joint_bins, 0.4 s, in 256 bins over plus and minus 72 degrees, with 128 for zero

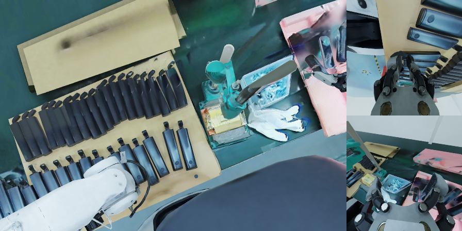R joints -118 -60 131 -105 -46 -47 15, 361 -442 230, 89 37 -25, 38 -92 -1, 120. L joints 19 -52 16 -109 -146 -1 65, 265 132 44, 0 0 -100, 98 19 0, 8. Camera 191 29 1056, 20 -8 -98, -38 -92 0

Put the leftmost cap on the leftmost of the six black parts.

128 128 128 128 128 128 128 255 128 125 128 132 128 129 127 6
